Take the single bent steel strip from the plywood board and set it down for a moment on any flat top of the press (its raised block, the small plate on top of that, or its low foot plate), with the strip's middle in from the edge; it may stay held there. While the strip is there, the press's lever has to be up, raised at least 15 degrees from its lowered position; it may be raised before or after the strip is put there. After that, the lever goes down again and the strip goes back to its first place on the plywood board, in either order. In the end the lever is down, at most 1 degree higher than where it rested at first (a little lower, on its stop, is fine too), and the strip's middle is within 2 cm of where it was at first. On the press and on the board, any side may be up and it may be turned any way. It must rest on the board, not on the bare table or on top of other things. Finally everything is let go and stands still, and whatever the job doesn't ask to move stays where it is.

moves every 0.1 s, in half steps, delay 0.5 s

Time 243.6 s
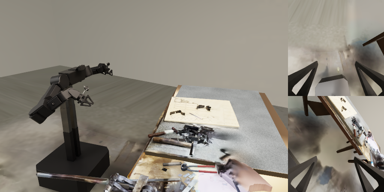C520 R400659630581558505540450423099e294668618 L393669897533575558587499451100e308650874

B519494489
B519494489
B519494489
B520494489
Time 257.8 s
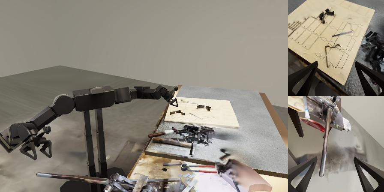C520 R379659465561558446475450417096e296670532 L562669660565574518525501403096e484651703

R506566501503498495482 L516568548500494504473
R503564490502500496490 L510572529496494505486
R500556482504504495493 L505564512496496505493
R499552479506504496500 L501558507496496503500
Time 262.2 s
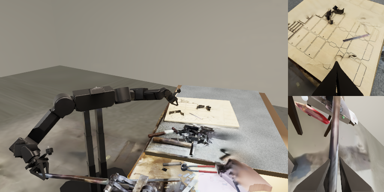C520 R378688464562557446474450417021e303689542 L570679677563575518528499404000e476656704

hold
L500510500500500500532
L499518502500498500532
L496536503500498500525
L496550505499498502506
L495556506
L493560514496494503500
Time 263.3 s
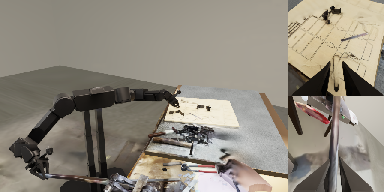C520 R378688464562557447474450417021e303689542 L571684675565574517525500403031e476658704

L496530513496494503500
L497522514496494503500
L496520513498494504500
L497518512498494504500
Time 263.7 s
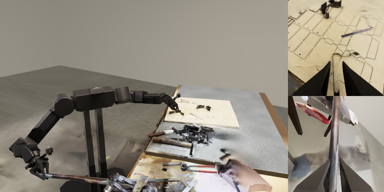C520 R378688464562557447474450417021e303689542 L571690675566573518526500403031e475661703

L497518510
L497516510
L497512510
L496508507
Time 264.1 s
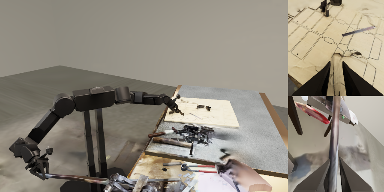C520 R378688464562557447474450417021e303689542 L571692676565574517526500403031e474663702

L498504504
hold
hold
hold
L499500502500500500489
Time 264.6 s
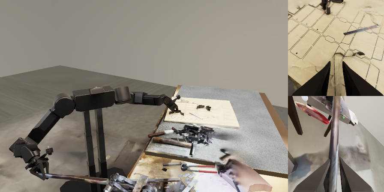C520 R378688464562557447474450417021e303689542 L570694677564575518527500404031e474663702

L498500504500500500489
L498500504500500500474
L498500504500500500481
L501498503501500498494
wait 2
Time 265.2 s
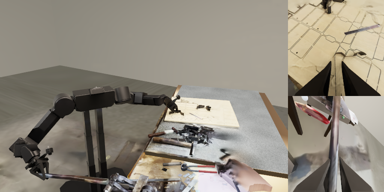C520 R378688464562557447474450417021e303689542 L570694677564575518528500404020e474664702

hold
hold
hold
hold
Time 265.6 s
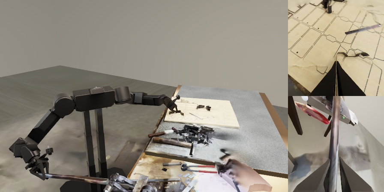C520 R378688464562557447474450417021e303689542 L570694677564575518528500404002e473664702

hold
L500490500
L500480500
L501456498
L503436495
L504424493
L507418481502506496499
L508444479502506496499
L507470481502508496499
L502488483500506500499
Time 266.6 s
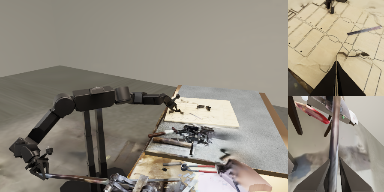C520 R378688464562557447474450417021e303689542 L569689680562576520531499405002e474661703

L501488485
L503488486
L503490486503506499499
L503490486
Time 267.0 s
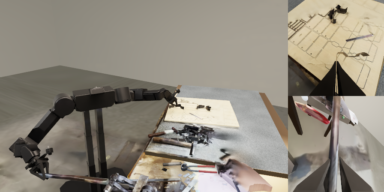C520 R378688464562557447474450417021e303689542 L569681680563575520531499405002e474657704

L502494492
L500496496
hold
hold
hold
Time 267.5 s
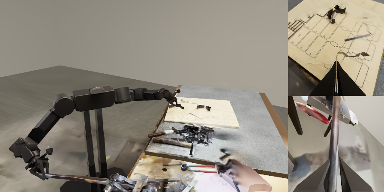C520 R378688464562557447474450417021e303689542 L570680678563575519529499404002e475656704

hold
R500500500 L500476500
R498498499 L501452498
R498496499 L520424474502506496499
R498494499501500503490 L533416447500512496499
R496490498 L550432413500520496499
R498486499502498505490 L555454393501524498499e592452476
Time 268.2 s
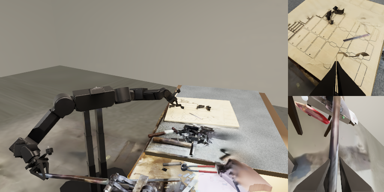C520 R378688464562557447474450417021e303689542 L569679678563576518529499404002e477654704

R498480499501498507490 L553480379500524500499e596460467
R498474499499498506490 L550488382503524499499
R498466499498498508490 L542502378500524500499
R498460499496496509490 L538504378500522500499
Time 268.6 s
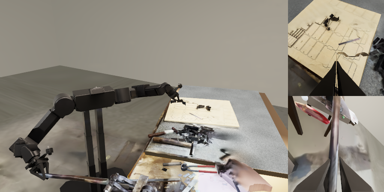C520 R378688464562558447474451417021e303689542 L574664669565574514522499403002e485647703

R499456497495496511490 L532504373497522501499
R499452497493496510490 L529502374497522501499
R499446497492496512490 L524500376498522499499
R499442497492498512490 L521500376500520500499
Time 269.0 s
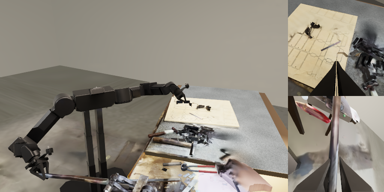C520 R378688464560562449475455415021e302686540 L584661641567574501502500400002e505640695

R499440497492496512490 L512500377500520500499
R502440496492496512490 L508498375498520499499
R502440496490496511490 L501496376498520499499
R502438496491498509490 L498494377501520498499
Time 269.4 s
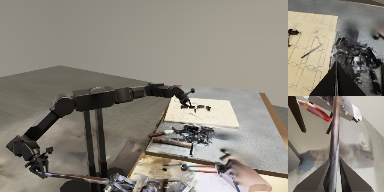C520 R378686465557566451477456413021e300681537 L587661618566574490487499401002e519636685

R502436496491498509490 L494494377501520498499
R502432496491498509490 L490492379499520497499
R503432495491498509490e482426473 L485490381499518497499
R503432495491498509490e481420475 L480492381500518496499
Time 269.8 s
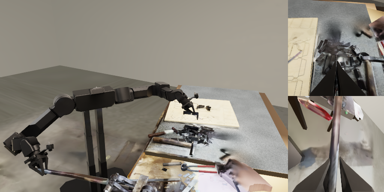C520 R377681465552571453481456412022e298674533 L586662588562575477468498405002e534628667

R500436496491498509490 L475498383502518496499
R500436496491498509490 L469500385503518499499e516452399
R501436494491498509490e492432480 L468492384499518497499e509456400
R501434494492498507490e489426481 L467488386500518496499
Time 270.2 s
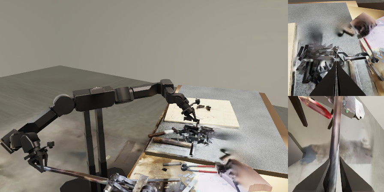C520 R377676465548575455484457411022e296666529 L581661562558574466453497412002e542619649

R499436493492500507490 L459488387499518497499
R501438494491500505490 L457496388499516497499
R501442494492500503490e497450488 L448496388499516497499
R501442494494500504490e496444489 L445494389498518499499
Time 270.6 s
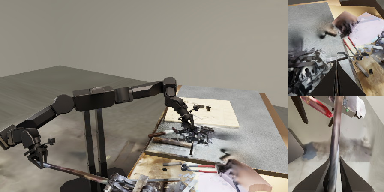C520 R377671465543579456487457411022e295658525 L572663541552575460441498419002e545612631

R501440494494500504490 L440492391498518499499
R501444494492500503490 L443494397498514499499
R503448493493500501490e502464492 L437494396498516499499
R504446493494500499490e499460493 L435494397498516499499
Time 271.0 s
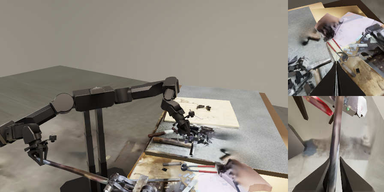C520 R378667465538582457490457410022e295651522 L560662518547574452430498429002e545607611

R502450492495502497490 L432494398498514499499
R501454494495502497490 L431494400498514499499
R501454494493502497490 L427494402498514499499
R504454493493500496490e496462500 L427494404496512498499
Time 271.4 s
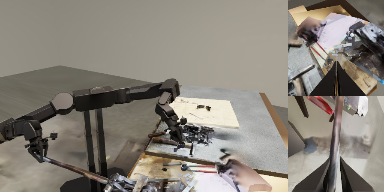C520 R378662464533584458494457410023e296645519 L542662494537574444418498442002e540605590

R504456493494500495490e494456504 L424494405496512498499
R499460493494502495490 L422494404498512499499
R497464492494502495490 L434494412498510499499
R499464493492502494490 L444494417496508498499
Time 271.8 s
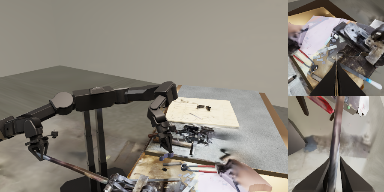C520 R378661464532585458495458410023e296641518 L527662477531574440412498453002e533605574

R498468495493502492490e489472513 L462504431496504498499
R496474494491502491490e485468517 L472510440498502499499
R494478495491504491490 L492522461
R494482495492504494490 L511526477497496496499
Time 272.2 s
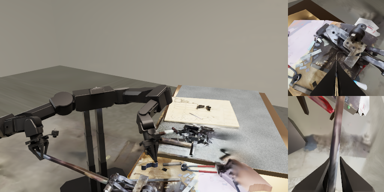C520 R378660464531586459495458409023e296637518 L507662460522574437407497464002e522606558

R494482495494504495490 L520516490
R494484495495504497490 L522502495e496496498
R494484495495504497490 L519490494
R494484495495504497490 L520490496
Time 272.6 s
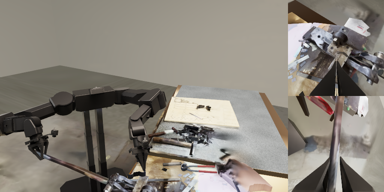C520 R379660464534584458494457410023e295635519 L497665449518574435405497470002e513609549

R494484495 L517482493497496496499
R494484495 L517482493497496496499
R494484495 L514484494
R494484495 L509488495
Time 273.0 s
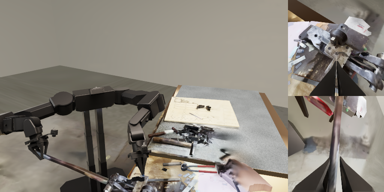C520 R379659464535583457494456410022e295634520 L497670449518575436405497469002e512611547

R495484496 L503494499
R495486496
R495486496
R495488496
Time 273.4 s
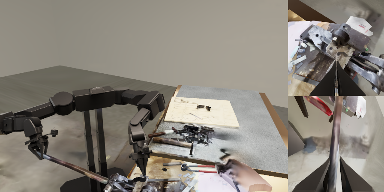C520 R379659464535583457493456410022e294634520 L499668448520574436405497468002e512610547

R497490496
R497492496
R497492496
R497494496
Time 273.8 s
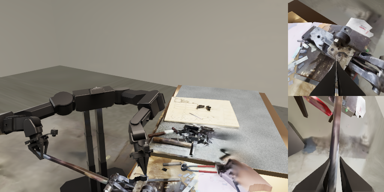C520 R379659464535583456493456411022e294634520 L499668448520574436405498468002e512610547

R497494496
R497494496
R497494496
R497494496
R497494496
R497494496
R497494496
R497496496 L500512491
R495498496 L499520484
R495502497499500497490 L503534479500496500499
R495508497498500495490 L506546483
R494512499 L506556492
R494516499 L506550496
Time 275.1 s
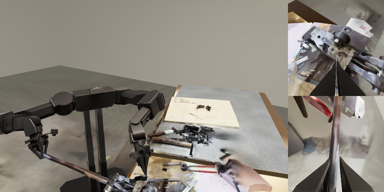C520 R379658464535583456493455411022e294634520 L500668448520574435405498468002e511610547

R496516500 L507538499
R496516500 L506532501
R496516500 L503534504
R496516500 L503534504
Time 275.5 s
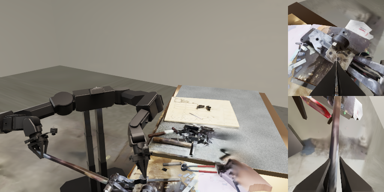C520 R379658464539580454492453412021e293633522 L499671444521573434406498467002e509612544

R496516500 L503530504e495508496
R496516500 L503524504e495504496
R497516501 L503516504
R497516501 L502512501
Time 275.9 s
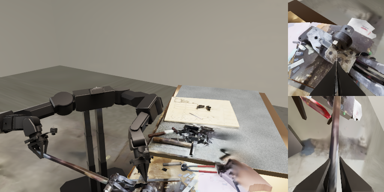C520 R379658464539580454492453412021e293633522 L500674443521572434406498467002e509615543

R497516501 L502512501
R496516503 L504512502
R497512501 L504508502
R497514501 L504506502
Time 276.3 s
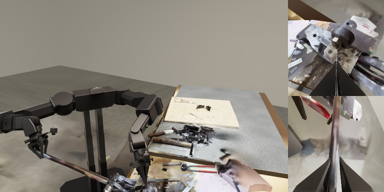C520 R379658464539580454492453412021e293633522 L500677444521573435406498467002e508615543

R499512502 L502506501
R499512502 L502506501
R499512502 L501506503
R499512502 L499506502
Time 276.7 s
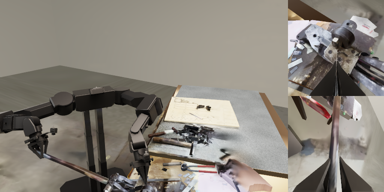C520 R379658464539580454492453412021e293633522 L500677444522573435406498466002e508615543

R499512502 L499506502
R499510502 L499506502
R499510502 L499506502
R499510502 L499506502
R500508500 L499506502
R500508500 L499506502
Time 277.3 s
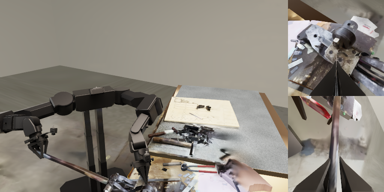C520 R379658464539580454492453412021e293633522 L501677444522573435406498466002e508615543

R502508501 L499506502
R502508501 L499506502
R502508501 L499504502
R502508501 L499504502
R502508501 L499504502
R502508501 L499504502
R502508501 L499504502
R502508501 L499508502
R502508501 L499512502
R502508501 L499512502
R502508501 L499512502
R502508501 L499512502
R501508503 L501512503
R502508501 L501512503
R500508500 L499512502
R502508501 L498512504
R502508501 L499512502
R502508501 L499512502
R502508501 L499512502
R502508501 L501512503
R502508501 L499512502
R502508501 L499512502
R502508501 L499512502
R500508500 L501512503
R502508501 L499512502
R500508500 L501512503
R502508501 L500490504
R502508501 L500468504
R502508501 L512434517500498500499
R500508500 L522400528496496498499
R500508500 L558396555495492497499
R499510502 L589402573490486497499
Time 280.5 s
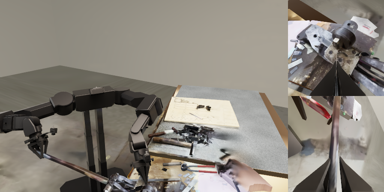C520 R379658464539580454492453412021e293633522 L500677443522573435406498466002e509615543

R499514502503500499490 L601438590492484498499
R499516502 L593458592494486499499
R499518502501500498490 L582462592496488498499
R499520502 L585456591495488497499
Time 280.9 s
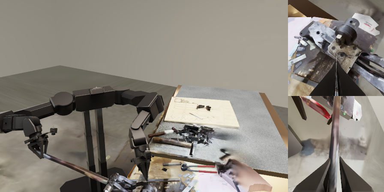C520 R379658464539580454492453412021e293633522 L507668452524575439408498461002e515610551

R499522502499500497490 L587456594493486496499e558488600
R496524503500500496490 L588462597495482497499e553492602
R495526502500502496490 L580464597494484499499
R495524502499502497490 L576462595492484498499
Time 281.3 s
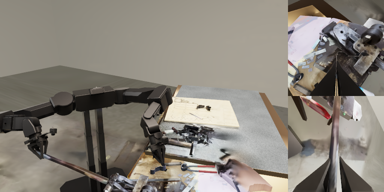C520 R379659464541579454491453412021e292632523 L525667469531576442413498451002e528607565

R496526505499500497490 L578456600493482496499
R496528505500500496490 L581462604493482496499
R496530503500500496490 L576462604493482496499
R496530503501500494490 L572464608493480496499
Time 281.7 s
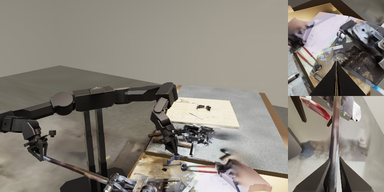C520 R378663465544576453489452413021e291631526 L545667491539576448421499439002e539607585

R496532503499502493490 L567464608494480495499
R496534503499502493490 L562466610493482496499
R498534504500500496490 L558466613493482496499
R498532504501500494490 L557466617493480496499
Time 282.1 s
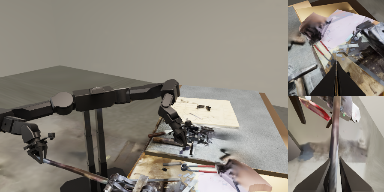C520 R378666465547574452487451414021e289629528 L559667510545576453429499429002e544608602

R499534502499500493490 L549470618493478496499
R501536503499500493490 L545472618493478496499
R501534503499500493490 L540474619492480498499
R501534503501500494490 L534474621492480498499
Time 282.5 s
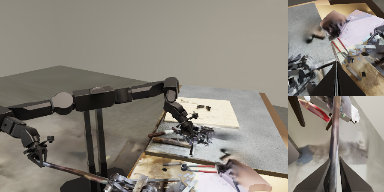C520 R378671465551570450484451414021e288627530 L573666533552576461440500420002e546610622

R501532503501500494490 L529478623492478498499
R502534501499502493490 L523482622492478498499
R502534501499502493490 L517482621492478498499
R503532504501500494490 L514482622489478499499
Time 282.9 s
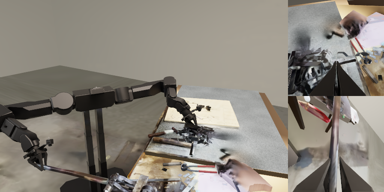C520 R377677465556566449481450415021e288625531 L583665559558576470454501411002e543615643

R504532502501500494490 L508476620488478497499
R504530500501500494490 L504480624491476496499
R504530500501500494490 L496488627493478496499e431562573
R505530498501500494490 L493486628493476496499e425556570
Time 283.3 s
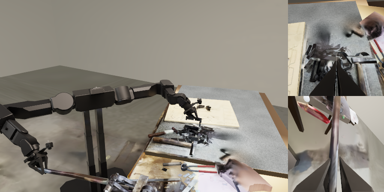C520 R378682465559562448478450416021e289625530 L589665586562576483469503405002e536627663

R507530499501500494490 L486486629491476496499
R507530499501500494490 L480484626495478496499
R509528500 L473486627495476496499
R507526499500500496490 L469486627494474495499e412504557
